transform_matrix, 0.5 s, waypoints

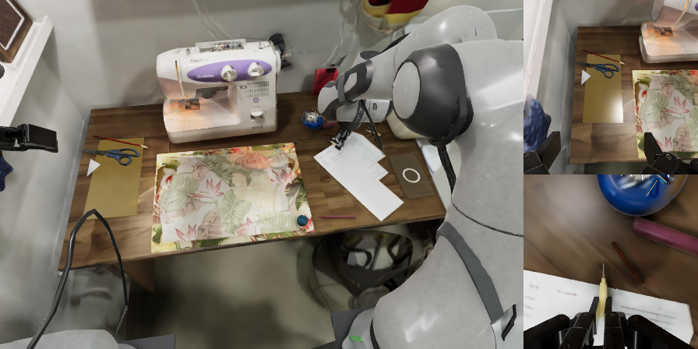R 591 -367 14, 0 0 -100, 67 -74 0, 9. L 352 354 392, 48 -2 -88, -2 -100 1, 88. Camera -18 6 817, 54 -9 -84, -13 -99 3
right matrix: 0.740 0.673 -0.002 0.591 0.673 -0.740 -0.005 -0.367 -0.004 0.002 -1.000 0.014; gripper: 0.009
left matrix: 0.878 -0.017 0.478 0.352 -0.009 -1.000 -0.019 0.354 0.479 0.012 -0.878 0.392; gripper: 0.088

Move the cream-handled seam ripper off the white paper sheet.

right matrix: 0.740 0.673 -0.002 0.590 0.673 -0.740 -0.005 -0.367 -0.005 0.002 -1.000 0.038; gripper: 0.000
